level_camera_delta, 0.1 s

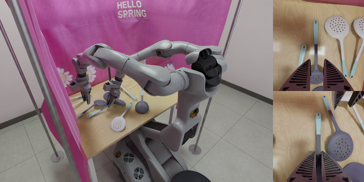R -221 854 1047, -35 93 -12, -58 -11 81, 14. L -377 789 1016, -5 100 8, -73 -9 68, 42. Camera 897, 0 57 83, 100 0 0

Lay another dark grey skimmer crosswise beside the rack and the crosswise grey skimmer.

R501502502500500500486 L500500500500500500501
